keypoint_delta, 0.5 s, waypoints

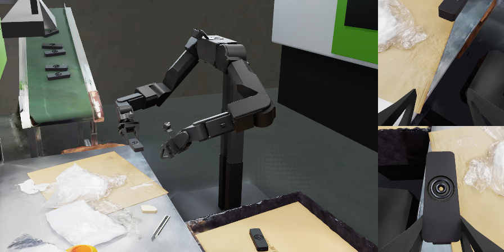R -275 735 1801, 29 71 -64, -91 1 -40, 44. L -93 710 1593, -57 71 41, 58 0 81, 70. Base. Camera 860, 0 34 94, 100 0 0

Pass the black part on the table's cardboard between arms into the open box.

R501496498461501482540500517 L373490520596503518530501584 B500500500
